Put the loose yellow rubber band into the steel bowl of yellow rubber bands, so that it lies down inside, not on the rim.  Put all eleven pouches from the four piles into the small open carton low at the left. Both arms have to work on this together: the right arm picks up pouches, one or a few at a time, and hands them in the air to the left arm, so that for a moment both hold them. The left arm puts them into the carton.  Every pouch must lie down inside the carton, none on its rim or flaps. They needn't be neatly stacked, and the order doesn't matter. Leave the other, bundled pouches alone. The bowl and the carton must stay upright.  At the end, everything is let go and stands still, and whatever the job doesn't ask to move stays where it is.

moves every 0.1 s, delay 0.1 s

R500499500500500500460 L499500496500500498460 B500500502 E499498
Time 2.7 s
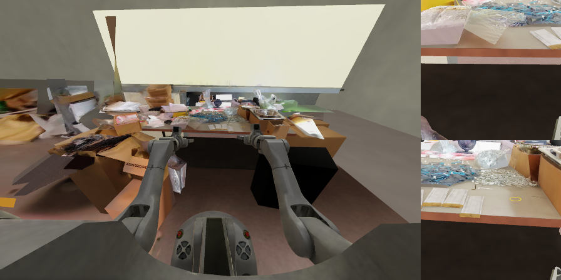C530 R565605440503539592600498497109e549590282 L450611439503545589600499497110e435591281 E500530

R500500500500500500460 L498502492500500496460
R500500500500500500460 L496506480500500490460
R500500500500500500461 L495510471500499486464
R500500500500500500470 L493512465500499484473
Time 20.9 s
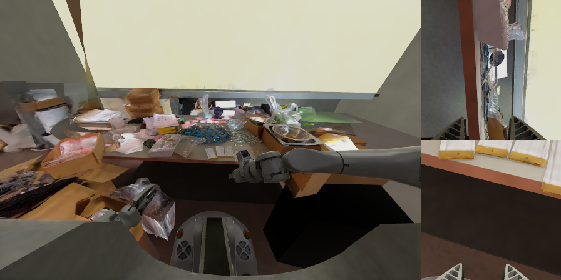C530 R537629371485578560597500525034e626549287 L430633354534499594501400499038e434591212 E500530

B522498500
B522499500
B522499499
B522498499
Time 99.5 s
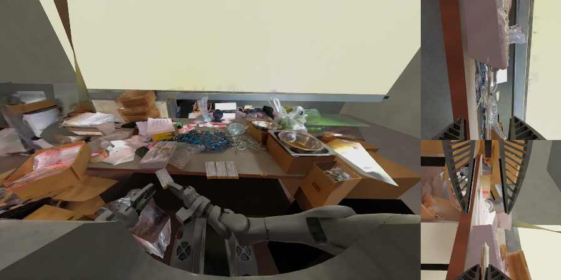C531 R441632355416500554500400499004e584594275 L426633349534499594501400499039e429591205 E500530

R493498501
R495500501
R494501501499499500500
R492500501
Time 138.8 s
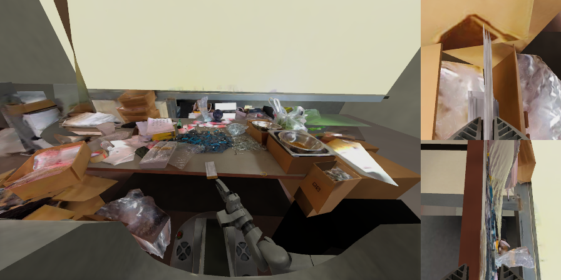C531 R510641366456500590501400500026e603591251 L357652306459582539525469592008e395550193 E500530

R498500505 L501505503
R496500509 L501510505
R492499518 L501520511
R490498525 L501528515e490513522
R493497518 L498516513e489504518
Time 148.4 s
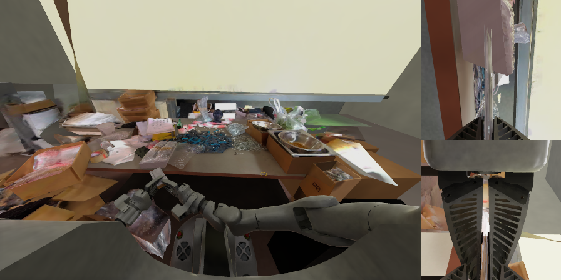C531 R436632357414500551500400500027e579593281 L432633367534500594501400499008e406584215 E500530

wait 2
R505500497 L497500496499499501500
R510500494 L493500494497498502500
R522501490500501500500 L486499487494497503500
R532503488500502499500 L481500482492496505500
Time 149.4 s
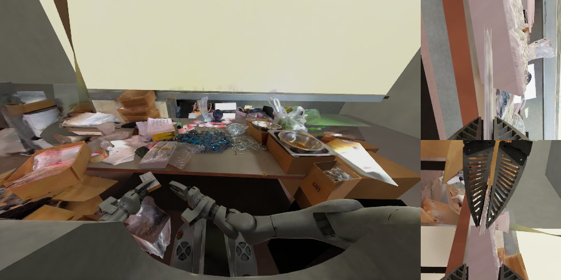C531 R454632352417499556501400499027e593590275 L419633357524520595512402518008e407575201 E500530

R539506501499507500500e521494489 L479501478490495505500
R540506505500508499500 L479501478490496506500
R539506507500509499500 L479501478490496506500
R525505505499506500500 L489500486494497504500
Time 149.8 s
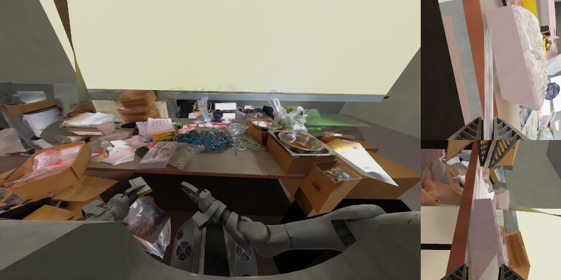C531 R467633353422499563500400499027e600589271 L410634350516534593517406531008e407569194 E500530

R525504505499505500500 L489500486494497504500
R533502507500507500500 L482502482492496505500
R540505508500509500500 L477502480491496506500
R525504505499506500500 L488502487494498503500
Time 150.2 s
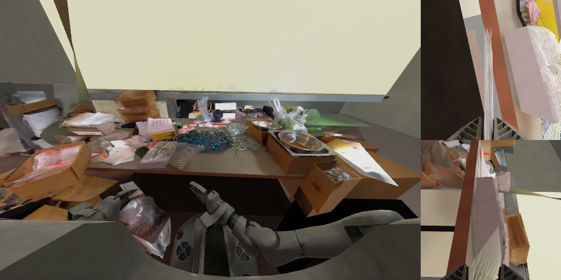C531 R478634355428499569501400499027e604587267 L403635344508544589522412542008e407564189 E500530

R525504505499506499500 L488502487494497503500e505495492
R533503507500507500500 L482503483492496505500e505493491
R540505508500509500500 L478503480491496506500
R525504505499506499500 L488502488494498504500
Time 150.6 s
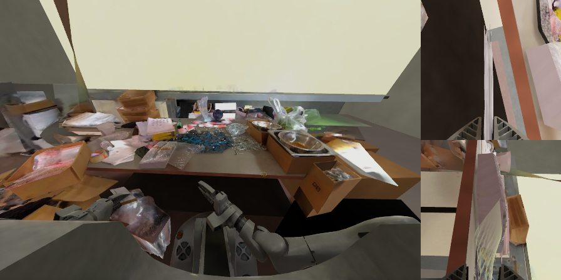C531 R489635357434499575501400499027e608586263 L395636338501554584525418552008e408561186 E500530

R524504504499505499500e507495496 L488503488494497504500
R533504506500507500500 L482504484492496505500
R539505507500509500500 L477505481491496506500
R524504504499506500500 L488503488494498504500
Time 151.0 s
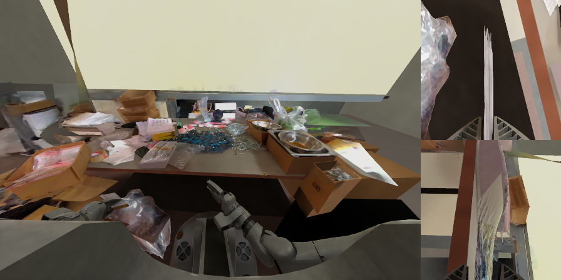C531 R501636359441499581501400499027e611584260 L388639331493563578527426562008e408558185 E500530

R525504504499505499500 L488503489494497504500
R533503506500507500500 L481506484492496505500
R540504507500509500500 L476507481491496507500
R525504503500505499500 L486503489494498505500e501501499
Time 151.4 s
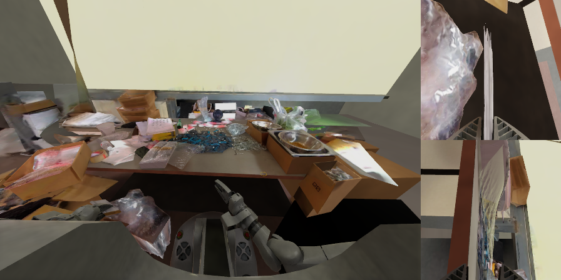C531 R513637361448499586501400500027e613582256 L380642324484571569527436572008e407556184 E500530

R525504503500505499500 L486504489494498504500e501503500
R533503506500507500500 L481507485492497506500
R539505506499509500500e505498483 L477509483491496507500
R525504503499506499500e502500485 L487503492495498504500
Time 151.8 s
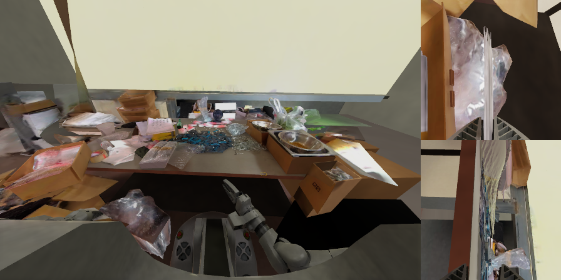C531 R524636364455498590501400498027e615581253 L373645318476576560528446579008e406556185 E500530

R524508498498505499500 L487503492495498504500
R532505503499507500500 L480507485492496506500
R539505506500508500500 L475509483491496507500
R524504503500505499500 L486505492495498504500e488492507
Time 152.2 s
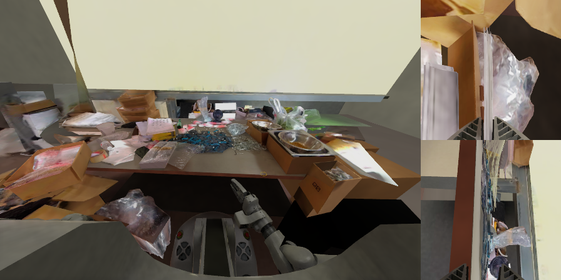C531 R535638364463499593501400499027e616581249 L366648312469580551527456586008e404555187 E500530

R525505503500505499500e501500487 L487504492495498504500e487490507
R534504505500507500500e501500485 L485507487493497505500
R538511500498508500500 L481508485492497505500
R524508500498505500500 L488504492496498503500
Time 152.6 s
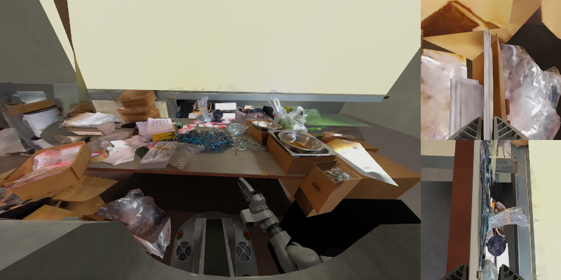C531 R547639366471499596501400499027e617580245 L360651307462583542525466591008e399553190 E500530

R524504502499505499500 L492501497498499502500e490489506
R534504505500507499500e500500488 L493501497498499502500e487487507
R540504505500508499500e499501486 L494503495497500502500
R523510497498505500500 L497503496
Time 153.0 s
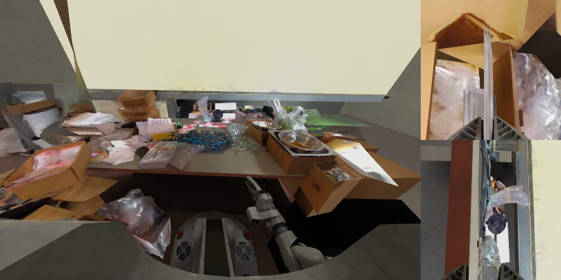C531 R559639368480499598500400499027e617580243 L357651306460583539525469592008e396551192 E500530

R523509499498505500500 L499502498
R533504504500507500500 Le491487504
R537504505500508500500e498502489 Le489484506
R524504502499505500500e497503487
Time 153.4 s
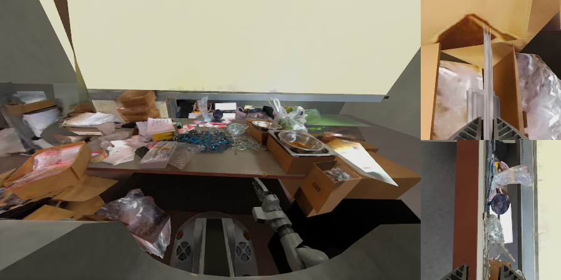C531 R570639370488498599500400498027e617580240 L356651306459583539525469592008e395549193 E500530

R517510496498503500500
R518508498499504500500
R520504502499505500500 Le492488505
R517503502499504500500 Le491487506
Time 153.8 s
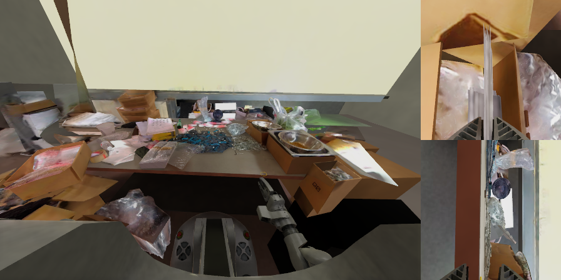C531 R576641370492500600501400500027e616580237 L357652306459583539525469592008e393547194 E500530

R515502502e495504488
R513502501500502499500e493506486
R505511493
R505507496499502500500
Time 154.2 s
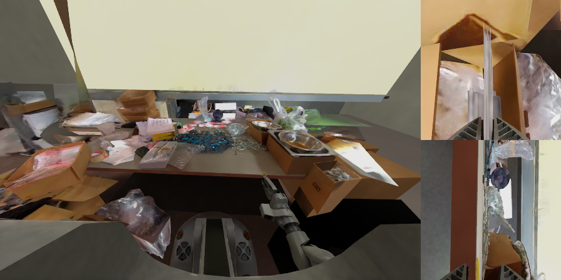C531 R580641370495500600500400500027e615581234 L357652306459583539525469592008e392545195 E500530

R507502501 Le494491504
R509502501 Le494491504
R510502501500502500500e494504490
R509502501e492505488
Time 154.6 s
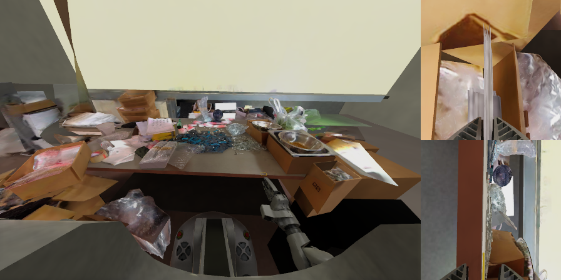C531 R583640372497498600500400498027e614582233 L357652306459583539525469592008e391543196 E500530

R503508495
R501506497
R501502500
hold
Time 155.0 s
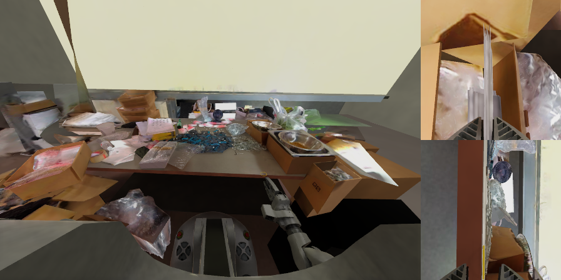C531 R583642371497499600500400499027e613583231 L357652306459583539525469592008e390543196 E500530

R502501500
hold
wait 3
R500500504 L501504503
R500500508 L502508506
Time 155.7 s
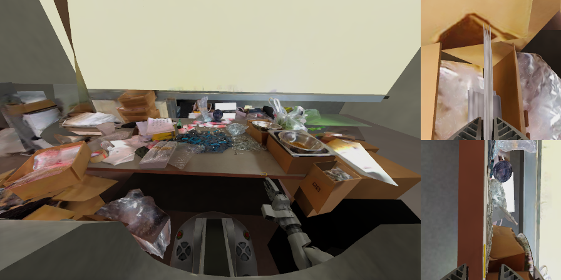C531 R584643371498500600500400500027e612583232 L357653306460583538525470592008e390544197 E500530

R500498516 L502518512
R499497520 L501525517
R499497517e492508503 L500528519
R498498512e492507500 L499528519
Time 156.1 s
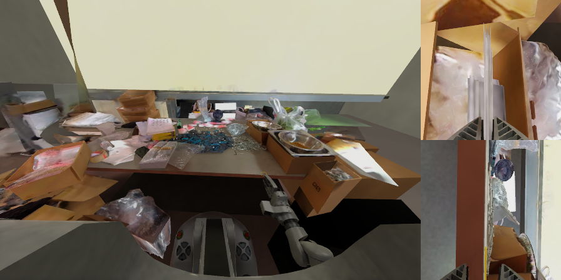C531 R584641378497499600499400499027e611585233 L359664309460584538525470592008e389549203 E500530

R499503504 L498517514e494510519
R499502503 L497515514e495508518
R500499505 L500522513
R499498506 L500520512
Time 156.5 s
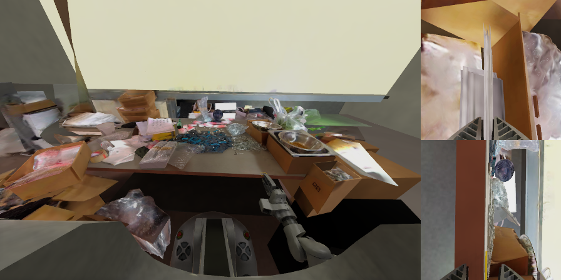C531 R584642379498500600500400500027e609587234 L360675312460584538525470592008e387555210 E500530

R499498505 L498512513
R499498503500501500478e495504497 L498509511
R499499502500501500478e495504495 L498507510
R499500499500500501494 L498502507501500501513
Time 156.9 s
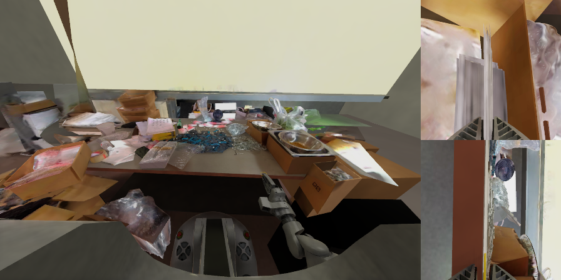C531 R584642381498500600500400500001e609587234 L360680315460583538525470592008e388559213 E500530

R500500499500500500505 L499499505501500501513
L499498504501500501509
L499498503e498498504
L499498502e498497503
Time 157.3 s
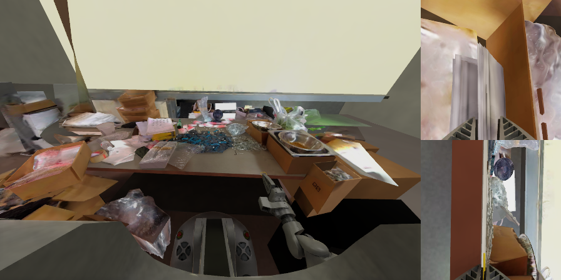C531 R584642380498500600500400500001e608588233 L359680316459583539525469592018e388559214 E500530

hold
hold
L501495499
L500490497
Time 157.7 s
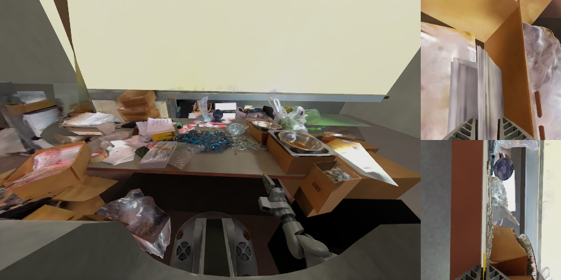C531 R584642380498500600500400500001e608587233 L359679316459582539525469592018e387558214 E500530

R499496500 L500481493
R499492499 L500476489
R501489500 L501473485
R503489501499500500500 L502472482
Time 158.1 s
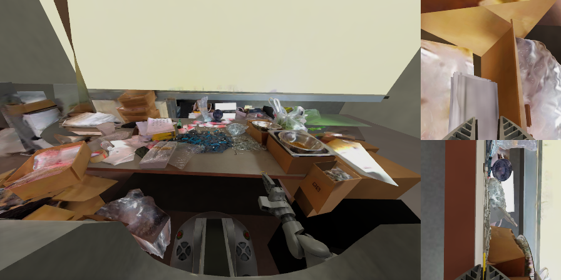C531 R583638380498499600500400499001e610586233 L357666314458581540525468591018e387551208 E500530

R503491501 L503478483
R504486509495502501500 L503476482e500474484
R505481517492503502500 L501470481e503472479
R504474522491503502500 L502479484
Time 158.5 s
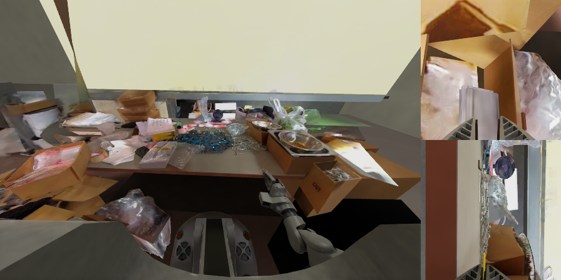C531 R584633384500506600502400506001e614582234 L356654309458581540525468591018e387543202 E500530

R504474524490503502500 L505492488
R504471526491503502500 L504495493
R503480517495502501500 L503497496
R502483514496501501500 L503500497
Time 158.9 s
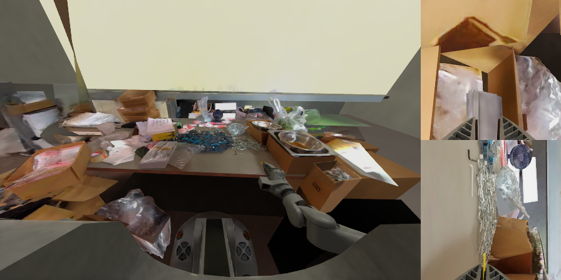C531 R585625391504518598505402518001e619577239 L356651306458582539525469592018e388539199 E500530

R503486515495502502500 L503501499
R503481516496502501500 L503501500e503504497
R502485513497501501500 L503501500e503505497
R502487511497501501500 L501499502
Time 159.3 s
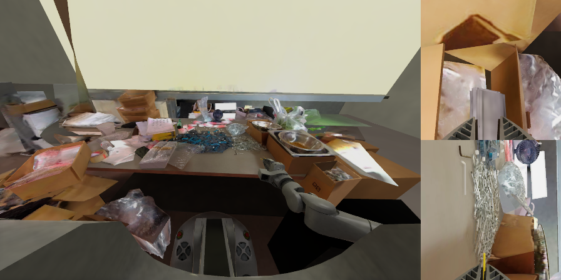C531 R586621396505526596508404526001e621576243 L357652305459583539524469592018e388539198 E500530

R502490509
R502491507
R502493506499501500500
R502493506
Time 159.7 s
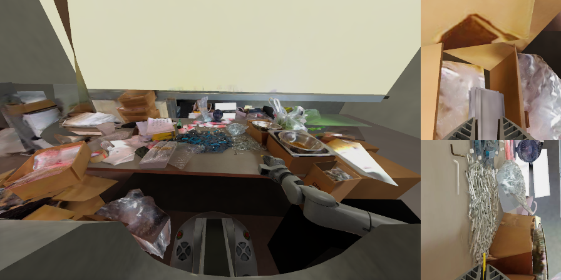C531 R586619398506528596508404528001e621575246 L357652306459583539525469592018e389540198 E500530

R501492507498501501500
R501494506
R502492506
R502495504
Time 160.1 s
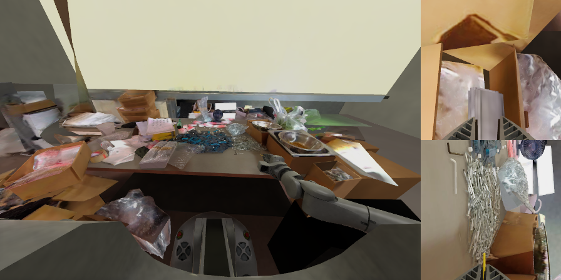C531 R586618400507530595509405530001e621574247 L357652306459583539525469592018e389540198 E500530

R501497503
R501498502
R501498502
R501498501
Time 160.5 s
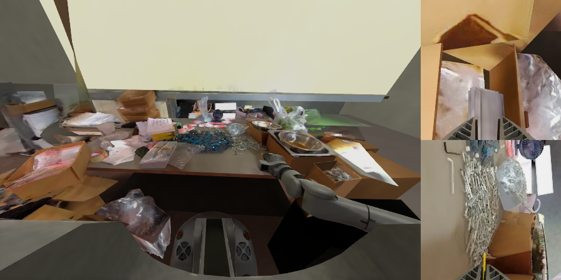C531 R587617400507531595509405530001e622573249 L357652306459583539525469592018e389540198 E500530

R501499501
R501499501
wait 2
R504495503498501500500
R507491506497502501500
R516477512495504502500
R523470516492505503500
R528459521492506503500
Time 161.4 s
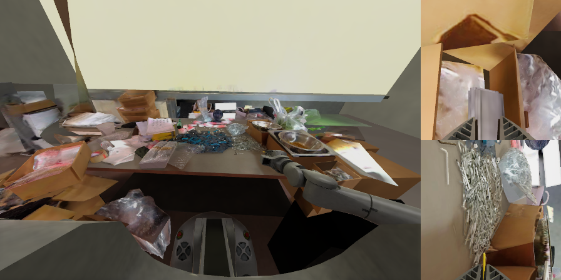C531 R593611404510539591514408538001e623570254 L357652306459583539525469592018e389540198 E500530

R531456523491507503500
R535453525490508504500
R539452525490509504500
R538462519491509504500
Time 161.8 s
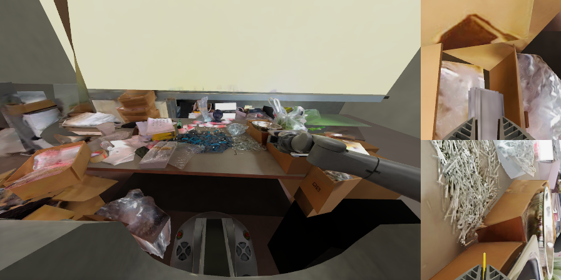C531 R607596412517557580525419552001e625561268 L357652306459583539525469592018e389540197 E500530

R537467515493509505500
R535476510493509505500
R535485506492509505500
R537489503492509505500
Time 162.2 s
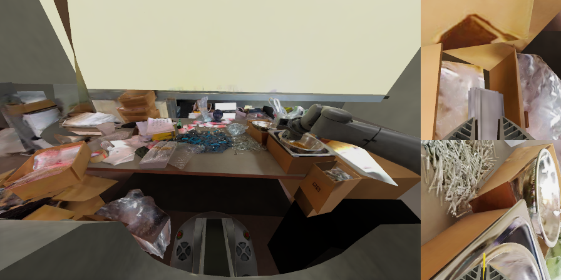C531 R620590414521567571537427558001e625555278 L357652306459583539525469592018e389540197 E500530

R534491502493508505500
R533495500493507505500
R534499498492508505500
R532500499493507505500
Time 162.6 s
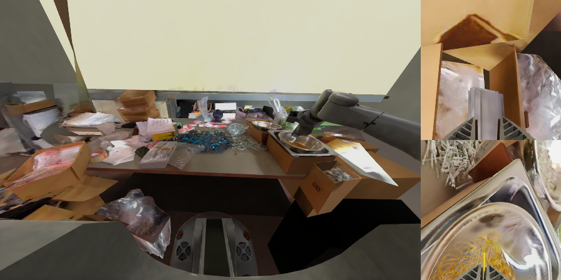C531 R636590413523578558550439561001e623550285 L357652306459583539525469592018e389540197 E500530

R527507505495505504500
R527518508495504503500
R518517506496503502500
R512519510
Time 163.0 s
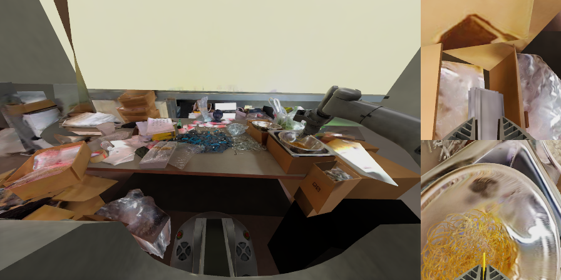C531 R645594415523582553556445561001e621549290 L357652306459583539525469592018e389540197 E500530

R511528513e495503506
R507525509e498501503
R506513508
R505513509
